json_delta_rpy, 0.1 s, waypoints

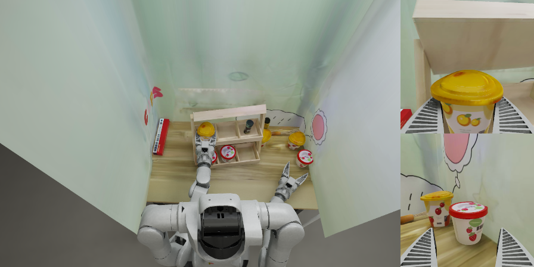R 398 -523 71, 77 -62 -16, -63 -78 -1, 111. L 560 32 258, 98 -7 -20, -7 -100 -2, 94. Camera -186 43 1434, 53 2 -85, -1 -100 -3

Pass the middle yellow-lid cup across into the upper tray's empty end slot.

{"right": {"position": {"x": -0.4, "y": 0.5, "z": -0.6}, "rotation": {"roll": -0.1, "pitch": 0.1, "yaw": 0.0}, "grip": 0.93}, "left": {"position": {"x": 3.0, "y": 0.1, "z": 0.0}, "rotation": {"roll": -0.5, "pitch": 0.2, "yaw": -0.2}, "grip": 0.74}}
